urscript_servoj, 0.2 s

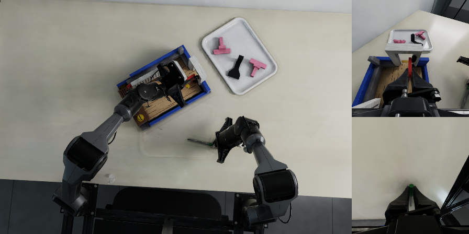R joints 14 106 -46 29 47 95, 220 -167 17, -21 29 -93, -95 17 27, 11. L joints -30 120 -80 -67 22 81, 427 -39 106, 42 -63 -66, -83 -56 1, 7. Camera 127 -26 1315, 14 1 -99, 7 -100 0
servoj([0.2520, 1.8435, -0.7963, 0.5048, 0.8240, 1.6562]) # right
rq_move(228) # right
servoj([-0.5271, 2.1000, -1.3899, -1.1741, 0.3916, 1.4126]) # left
rq_move(238) # left

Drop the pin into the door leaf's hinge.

servoj([0.2490, 1.7678, -0.8384, 0.4282, 0.8915, 1.7239]) # right
rq_move(255) # right
rq_move(255) # left
